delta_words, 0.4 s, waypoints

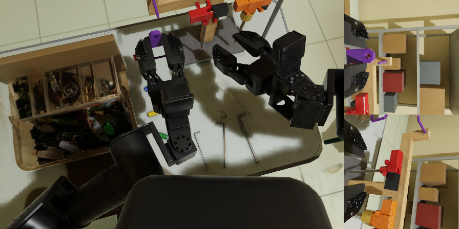R 133 574 319, -48 40 78, 85 0 53, 46. L -35 519 292, -23 6 97, 97 1 23, 26. Camera 780, 0 97 23, 100 0 0

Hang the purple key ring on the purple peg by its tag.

R near 1 tipaway 0 open 1 L right 9 up 3 away 6 tipaway 2 close 25
